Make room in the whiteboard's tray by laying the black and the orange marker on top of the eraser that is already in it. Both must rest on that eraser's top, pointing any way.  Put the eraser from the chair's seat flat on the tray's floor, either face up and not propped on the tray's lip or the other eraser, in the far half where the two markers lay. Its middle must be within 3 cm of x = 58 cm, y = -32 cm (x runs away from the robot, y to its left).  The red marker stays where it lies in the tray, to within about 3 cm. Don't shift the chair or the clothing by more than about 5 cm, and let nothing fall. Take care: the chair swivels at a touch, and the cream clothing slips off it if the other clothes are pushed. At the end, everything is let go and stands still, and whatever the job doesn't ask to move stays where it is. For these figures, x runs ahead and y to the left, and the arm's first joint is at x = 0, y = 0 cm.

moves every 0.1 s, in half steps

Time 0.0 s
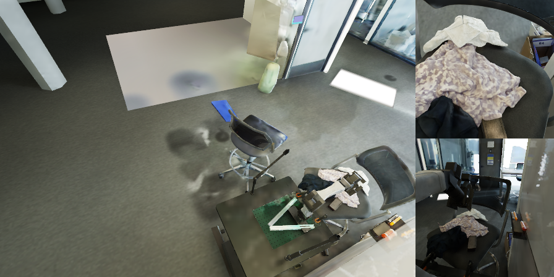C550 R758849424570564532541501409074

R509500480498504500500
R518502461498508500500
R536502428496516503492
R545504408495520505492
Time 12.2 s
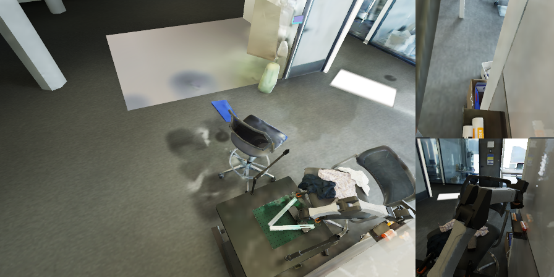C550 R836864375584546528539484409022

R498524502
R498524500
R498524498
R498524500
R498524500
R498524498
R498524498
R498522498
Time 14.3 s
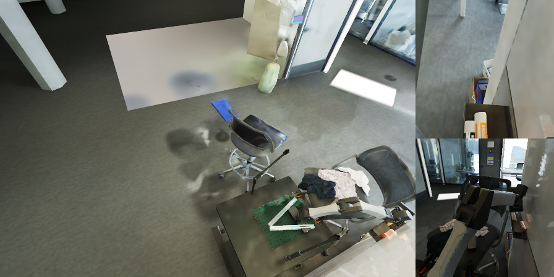C550 R836871375584547528538486409035

R500554502505508507507
R500548500505506505500
R502538498503506504500
R502532498
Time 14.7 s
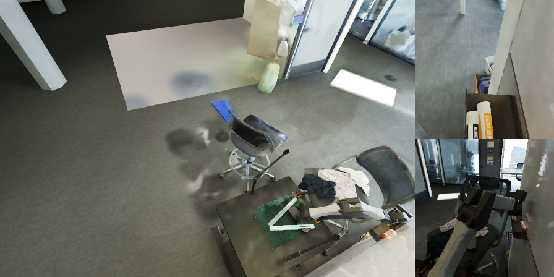C550 R836878375583547528537490408038

R504528497
R503526495
R503522491
R504518489
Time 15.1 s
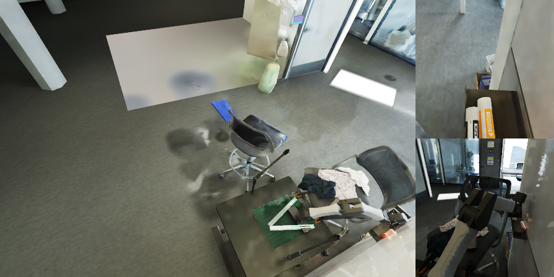C550 R836881375583548528537490408038

R504516489
R505518491
R505524491
R503530491
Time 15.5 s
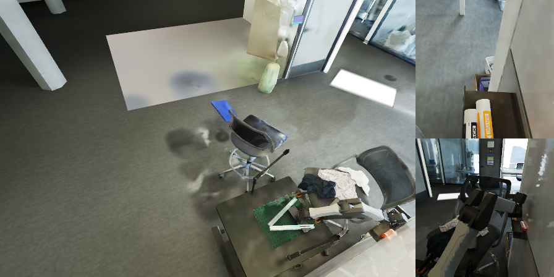C550 R837881375584546528537490408038

R499530492
R497530492497502505500
R497530492497502507500
R495530493497502507500
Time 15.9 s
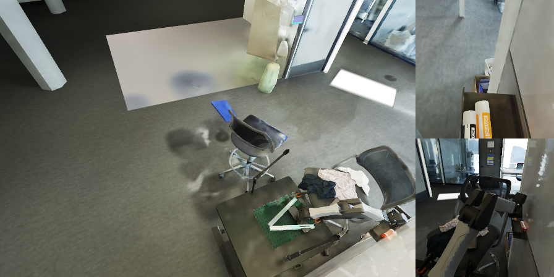C550 R838881375584545528537489408038

R495530493499504506500
R495530493499504506500
R495530493499502506500
R495530495499502506500
R495528495499502506500
R495528495499502506500
R495528497499502506500
R495528497499502506500
R495528495499502506500
R495528495499502506500
R495528497499502506500
R495528495499502506500
R495528495499502506500
R495514495499502506500
R495502495499502506500
R497502492499502506500
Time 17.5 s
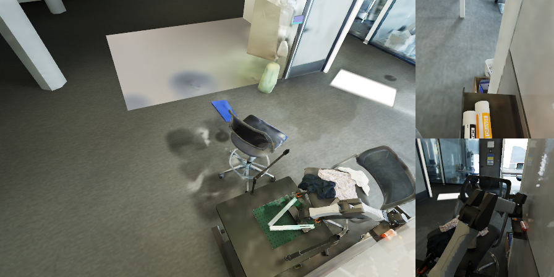C550 R838881375584545529537489408038

R499500492499502506500
R501500490
R502502488
R502506488
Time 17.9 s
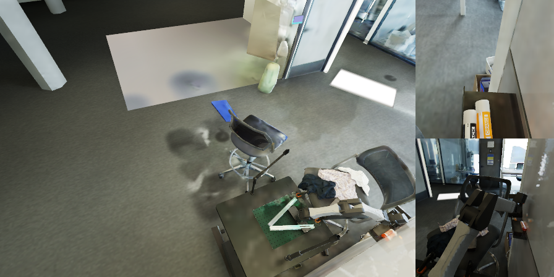C550 R838881375584547529537490408038

R502510488
R501514490
R501520490
R501524490
R501528490
R499528490
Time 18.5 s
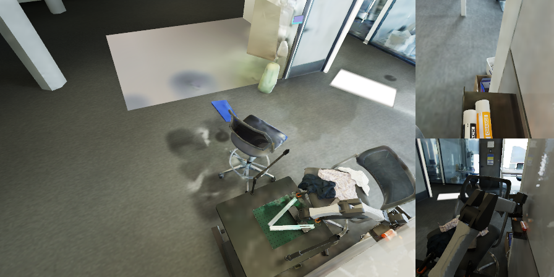C550 R838881375584546529538490408039

R499528490
R499528490497504505500
R499528490497504505500
R499528490497504505500
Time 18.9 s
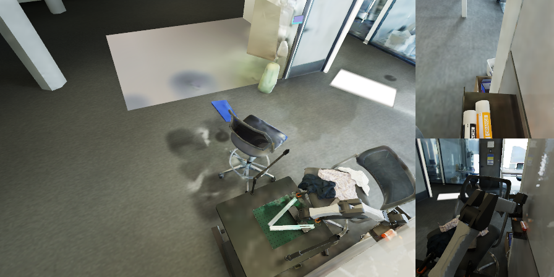C550 R838881375584545530538490408039

R499528490497504505500
R499526490497504505500
R499526490497504507500
R499526490497504507500
R499526490497504505500
R499526490497504505500
R499526490497504507500
R499526490497504507500
R499510492492506503500
R499492494488506502500
R501492492488506504500
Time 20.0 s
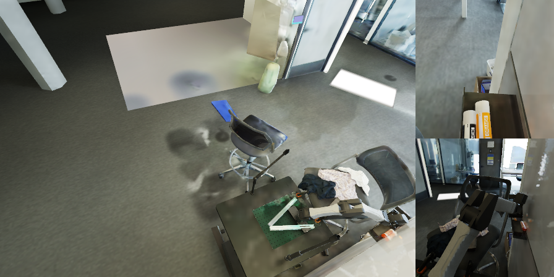C550 R838881375584545530538490408039

R502490486488508502500
R501490482490508501500
R502492486492506501500
R504494485492506501500
R504496485492506501500
R504498485492506501500
R504502485492504501500
R504502485492504501500
R504502485492504501500
R504502485492506501500
R504502485492504501500
R504502485492504501500
R504502485492504501500
R504502485492504501500
R504502485492506501500
R504500485492506501500
R504502485492504501500
R504502485492504501500
R504502485492506501500
R504502485492506501500
R501492492492504501500
R498482498492506501500
R498478498492506501500
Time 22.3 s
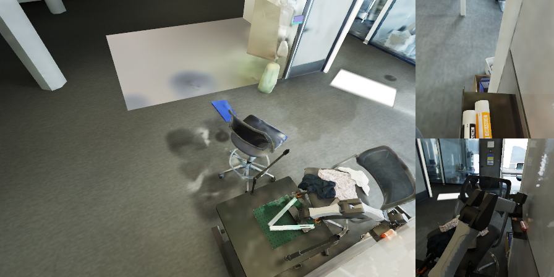C550 R838881375584546529537489408039

R499474492492506501500
R499472490492506501500
R501472490494504499500
R501472494493502497500
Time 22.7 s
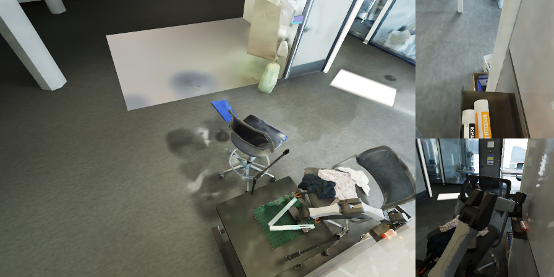C550 R838881375584548527536488407039

R501474494
R499474494
R499474494
R499474494
R499474494
R501474494
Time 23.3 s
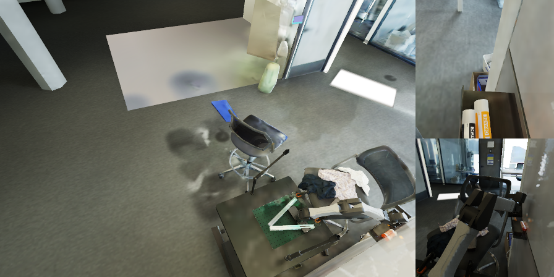C550 R838881375583548526536488408039

R501474496
R501476496
R501476496
R501476496
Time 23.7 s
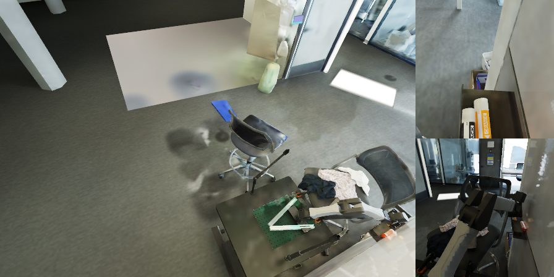C550 R837881375583549526536487408039

R501478496
R504478497
R504478499
R504478499
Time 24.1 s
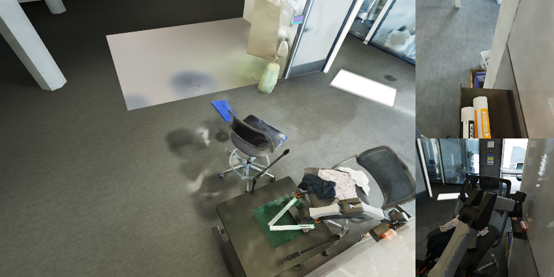C550 R837881374583550525536486408039

R504480501
R504480501
R504480501
R505480503
R505480503
R505482503
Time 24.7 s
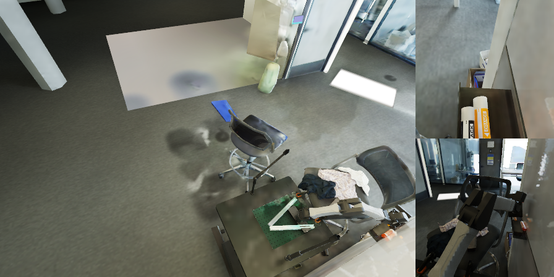C550 R837881374583550524535486407039

R503482504
R503486504
R503488504
R503494504
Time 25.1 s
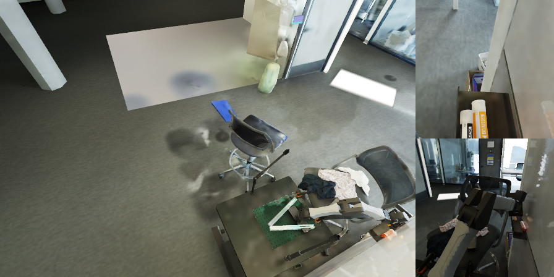C550 R837879374584549524535485407039

hold
hold
hold
R501508504
R501516504
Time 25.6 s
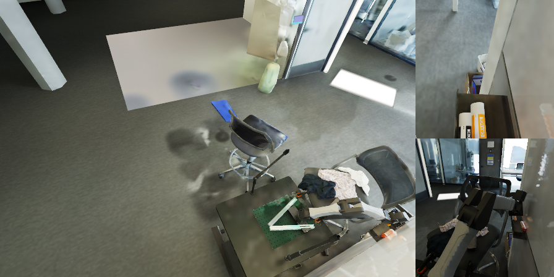C550 R838878374585547524535485407039

R499526504
R495538505
R490548503503500508500
R488558502504500512500
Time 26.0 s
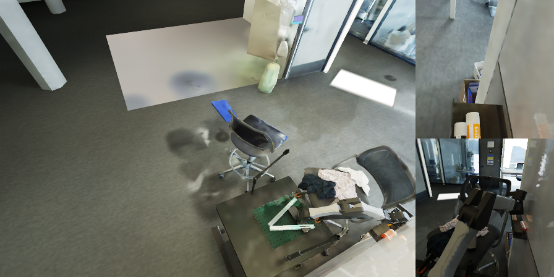C550 R840876373587544523534482408039

R484562502504498514500
R484568502506498515500
R486574500510498515500
R486576502508498515500
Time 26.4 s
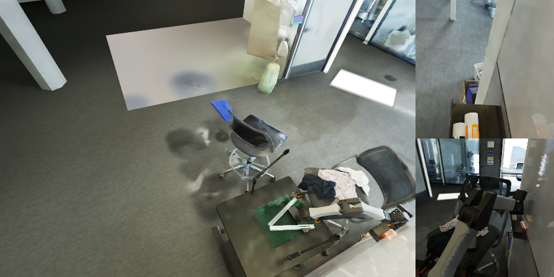C550 R840875373587543524534483407039

R484580504509500517500
R483584507507500519500
R483584509507498519500
R485584508507498517500
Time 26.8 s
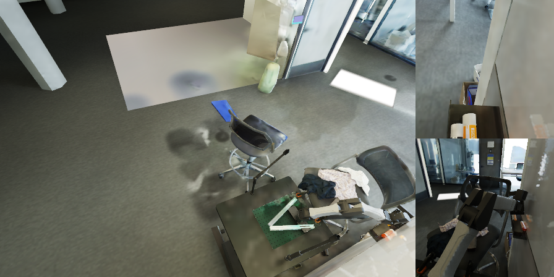C550 R840875372587542524533483407039

R485582508507498517500
R483584509507498517500
R485576506505498518500
R490562503504500514500
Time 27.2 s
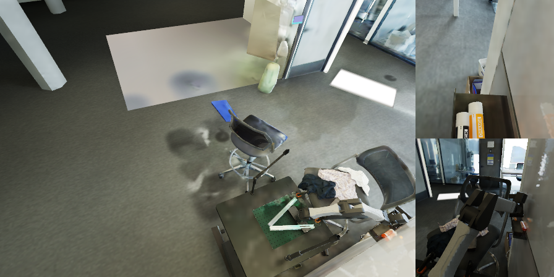C550 R839880373586545525535486407039

R494538503503500508500
R494538503501500508500
R494538501501500508500
R494536503501500508500
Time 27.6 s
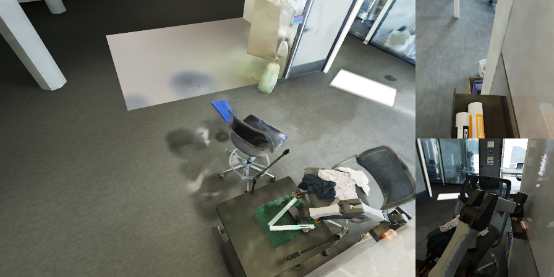C550 R839880373586545526535487407039

R494536503499500508500
R492534503499500508500
R492532503499500508500
R492534501499500508500
R492534501499500508500
R492534501499500508500
R492534501499500508500
R492534501499500508500
R492532501499500508500
R492534503499500508500
R494518501499500508500
R496504501499500508500
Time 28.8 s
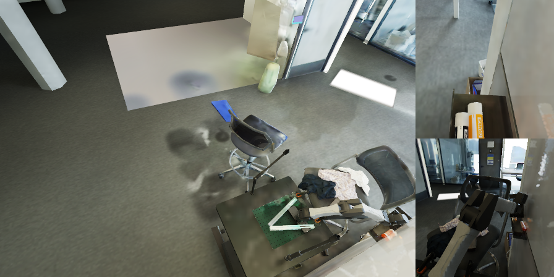C550 R839880373586545526535487407039

R498502500499500508490
R500498500499500506490
R500496500498502502491
R502494498
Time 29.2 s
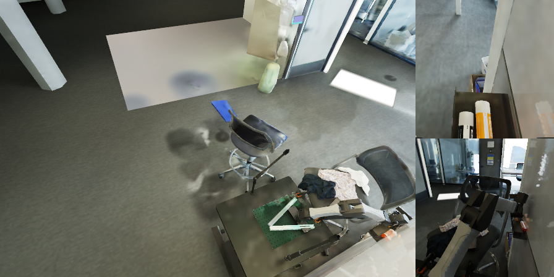C550 R839881373584547526535489407023

hold
R499496496
R500496498
R500494498
R500494498
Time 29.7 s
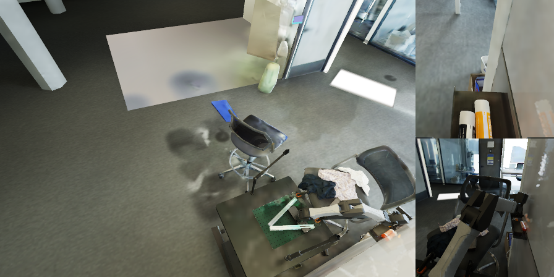C550 R839881373584547526535489407020

R502490498498500500496
R502490498
R502480498
R506468499
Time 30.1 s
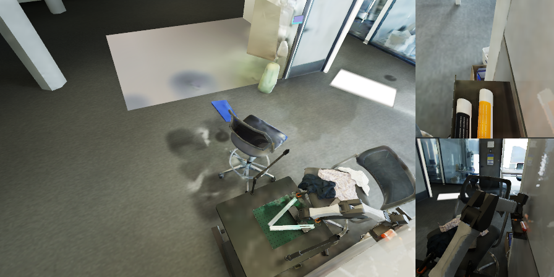C550 R837884372582552525535491407016

R512446500499500490500
R514434500498500488500
R509432503498500486512
R507430505498498484512
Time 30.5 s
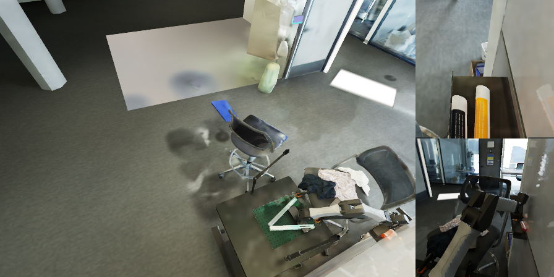C550 R836884371581554523533490406024

R504432512500496484507
R499434520502494486512
R496438525502494486512
R494438529502492486507
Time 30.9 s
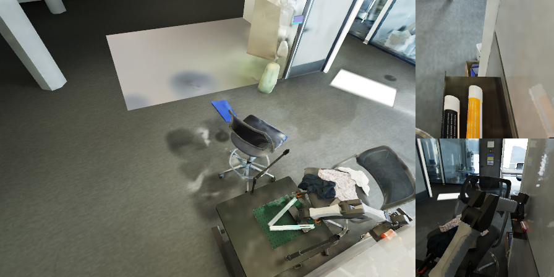C550 R837884370582553521532488406035

R493438531504492487500
R493438531504492489500
R493438531504492489500
R495438531504492489500
